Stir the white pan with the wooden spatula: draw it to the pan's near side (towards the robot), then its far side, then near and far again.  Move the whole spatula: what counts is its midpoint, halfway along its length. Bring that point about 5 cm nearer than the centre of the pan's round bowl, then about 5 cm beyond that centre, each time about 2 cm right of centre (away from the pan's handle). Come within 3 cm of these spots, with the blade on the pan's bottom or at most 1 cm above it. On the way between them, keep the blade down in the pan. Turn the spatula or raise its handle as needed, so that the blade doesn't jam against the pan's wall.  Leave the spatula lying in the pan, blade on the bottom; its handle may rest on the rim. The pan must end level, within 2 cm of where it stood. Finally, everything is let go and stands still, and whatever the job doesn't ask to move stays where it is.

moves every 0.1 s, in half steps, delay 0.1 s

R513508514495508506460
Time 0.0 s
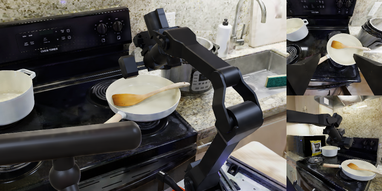C533 R500616468466565568590502543087

R526518527489518512460
R543532547480532521469
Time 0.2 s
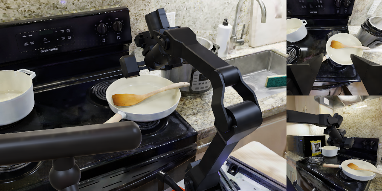C533 R502617470467566568592505540061

R555540560475540527491
R563548573468550535508
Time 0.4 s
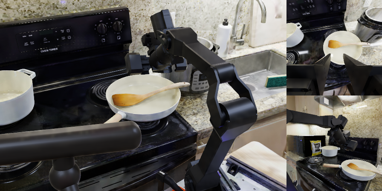C533 R506621475470569566595515527038

R568552578464556540500
R561552577463558541500
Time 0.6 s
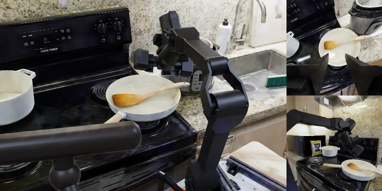C533 R513626482473572564596529507041

R558554575464558542500
R548554568464558542500
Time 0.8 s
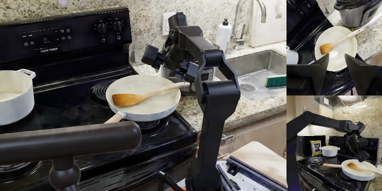C533 R519631490476577559589541483040

R543556565463558541500
R534554560463558541500
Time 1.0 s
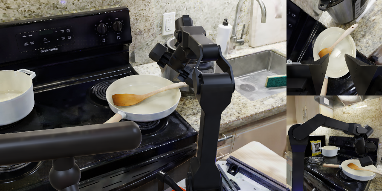C533 R524637496476581554577550459040

R528554555463558541500
R517550545465552536500
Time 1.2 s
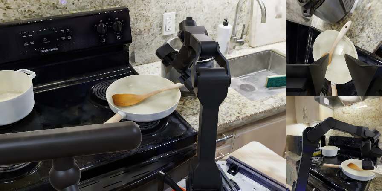C533 R527643502476584548559553438040

R507544535471544530500
R499532524480530521500
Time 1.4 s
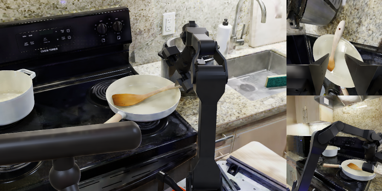C533 R529648506474586543540550423040

R496524516487522516500
R496514507494510508500
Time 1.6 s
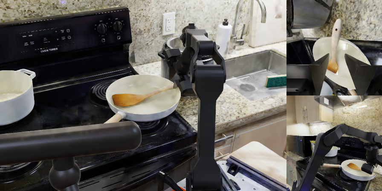C533 R528651508472587540529547417040

R498504504
hold
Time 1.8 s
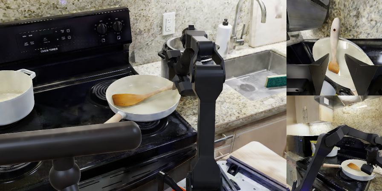C533 R528652509472587539524546415040

hold
hold
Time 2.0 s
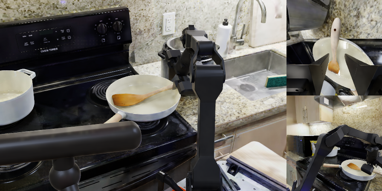C533 R528652509471587539525547415040

hold
R493508510
R488516519
R484526523
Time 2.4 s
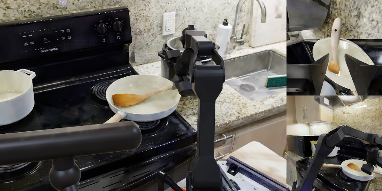C533 R527653510471587539525547415040

R483532525503500499500
R485532524
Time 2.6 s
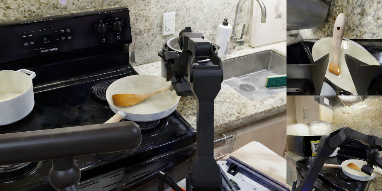C533 R526656512471587540525547415040

R488530519
R494520511
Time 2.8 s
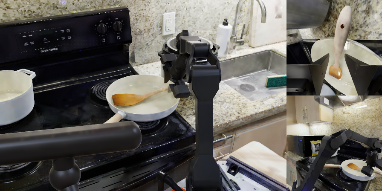C533 R524659515472587540526547416040

R496512507
R498506504500500500460
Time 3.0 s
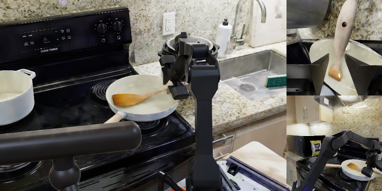C533 R523661515472587540526547416040

R501502503500500500460
R502500501500500500474
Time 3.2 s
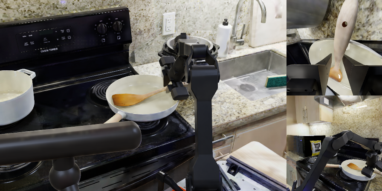C533 R523662516472587540525547416021

R500500500500500500485
R500502500500500500485
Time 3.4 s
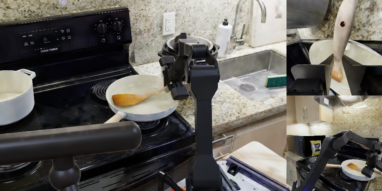C533 R523662516472587540525547416016

R500502500500502500485
hold
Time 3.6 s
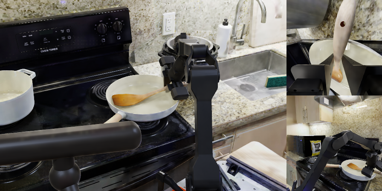C533 R523662516472587540525547416016

hold
hold
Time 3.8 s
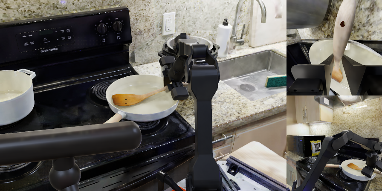C533 R523662516472587541525547416016

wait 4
R503488495502498492490
R506476489504496484490
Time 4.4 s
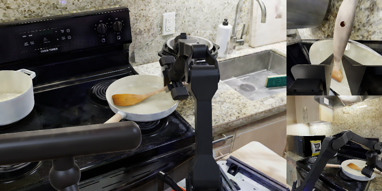C533 R523662516472587541525547416016

R507458481507494474490
R508444477510494467490
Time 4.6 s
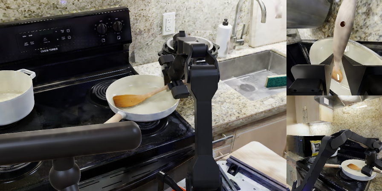C533 R524659514477588541530547417016

R500428470512492459490
R499422463512492455490
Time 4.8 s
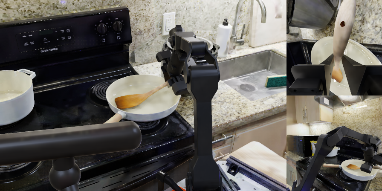C533 R525653512487589544538545419016

R492422460515492454490
R485424456518492453490
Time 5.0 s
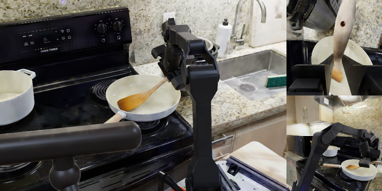C533 R524645508500588548548542423016

R484440458515492458490
R484452462512494464490
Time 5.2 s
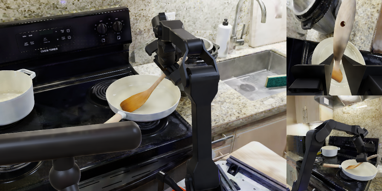C533 R522637504512584553557538427016

R487468473508496475490
R490478481507498483490
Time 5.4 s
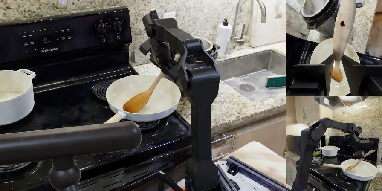C533 R521633501520580557563534430016

R494492490504498493490
R499498497
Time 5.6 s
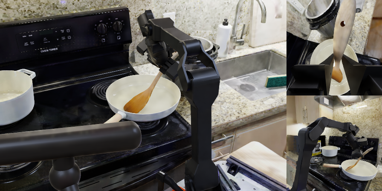C533 R519631499523578559565532431016

hold
hold
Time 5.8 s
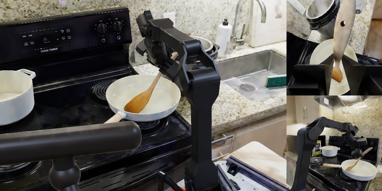C533 R520631499523577559566532432016

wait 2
R490498506500496500490
R479494514501492498490
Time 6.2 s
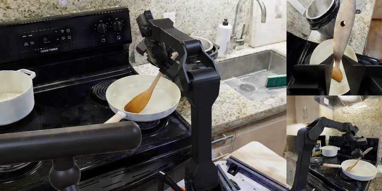C533 R519631499523577559566532432016

R466490534502484496490
R461490554503476495490
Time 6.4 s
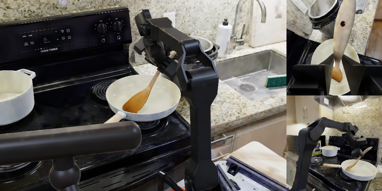C533 R517630501522577560568532434016

R460488569503470495490
R459488578504466493490
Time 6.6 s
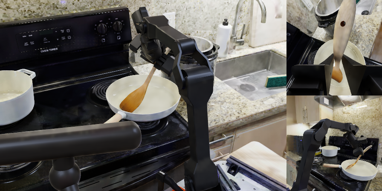C533 R513630507517576562575531441016

R465490576504468493490
R473492569504470493490
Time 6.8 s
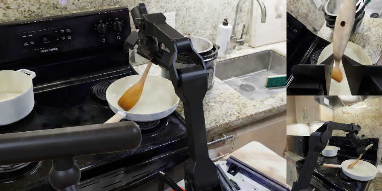C533 R509629515511575565582530451016

R486494553502480496490
R496498538501486498490
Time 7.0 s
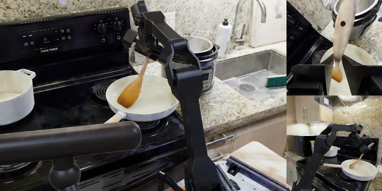C533 R506628522506575566587529459016

R512500511500498500490
R522500491500506500490
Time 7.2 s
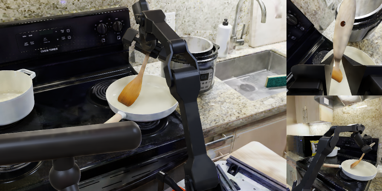C533 R507629525504575566588529462016

R534504466498518504490
R540506449497526505490
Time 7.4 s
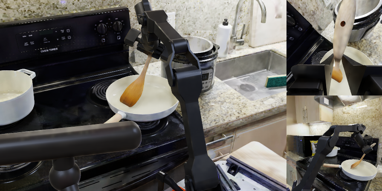C533 R509629523506575566587529459016

R542510432496532507490
R541512425496534507490
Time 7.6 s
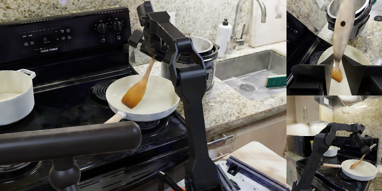C533 R513629517511576564582530451016

R535512424496532507490
R529512427498530508490
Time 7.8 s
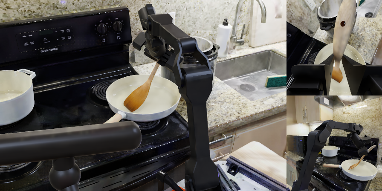C533 R517630509517577562575531441016

R512508446499522506490
R502506461498516504490
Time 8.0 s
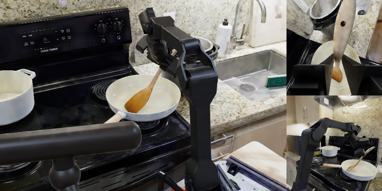C533 R520631503521577560568533434016

R489498487500502500490
R478496507501494498490
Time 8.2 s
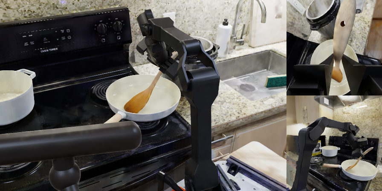C533 R519631500523578559565533431016

R468492535503482495490
R462490555503474495490
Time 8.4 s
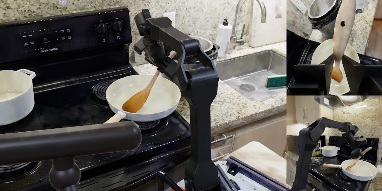C533 R517630501522577560567532434016

R459490571504468493490
R459488575504466493490
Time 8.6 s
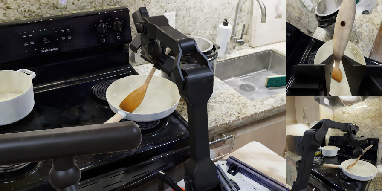C533 R513630507517576562575531441016

R466490575504468493490
R470490570504470493490
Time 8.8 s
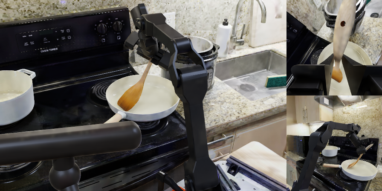C533 R509629515511575565582530451016

R488494554503480495490
R498498539502486496490
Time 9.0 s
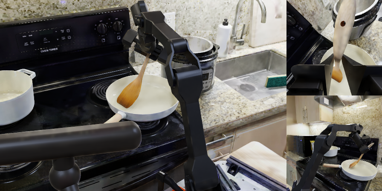C533 R506629522506574566587529459016

R502500517501494498490
R500500504
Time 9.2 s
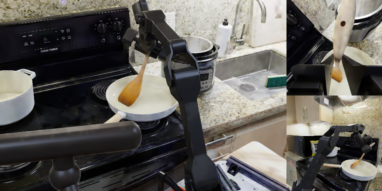C533 R506628525504574567588529463016

hold
hold
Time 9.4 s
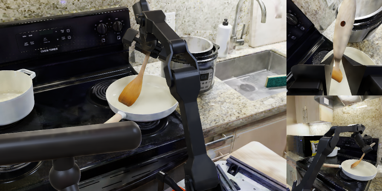C533 R506629525504574567589528463016

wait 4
R509506500495506504490
R516512499493512510490
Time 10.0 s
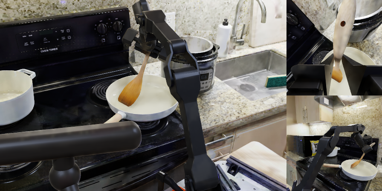C533 R506629525504574567588529463016

R530520495489520517490
R535530493486526522490
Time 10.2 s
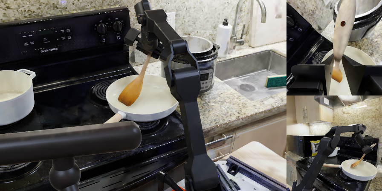C533 R509630525505576564585531457016

R540542487483530529490
R542552484481532533490
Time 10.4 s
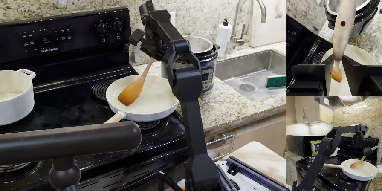C533 R512633524505580560577535447016

R541560483481530537490
R536562483481528537490
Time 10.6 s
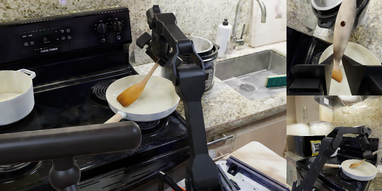C533 R517638522502584554566540437016

R532570483480526539490
R528572481481524540490
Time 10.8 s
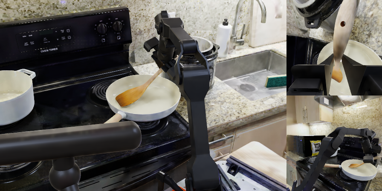C533 R520645520496587549554543428016

R518566482483520536490
R512556486484516535490
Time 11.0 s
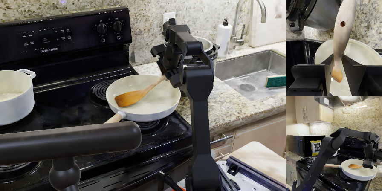C533 R523652518488589544541545421016

R505542487488512528490
R501532489492508523490
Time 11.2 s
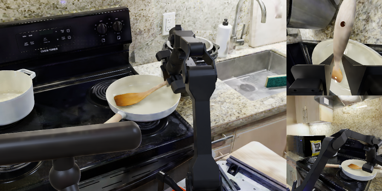C533 R524657516480589540532545416016

R502522492494506515490
R500512496497504510490
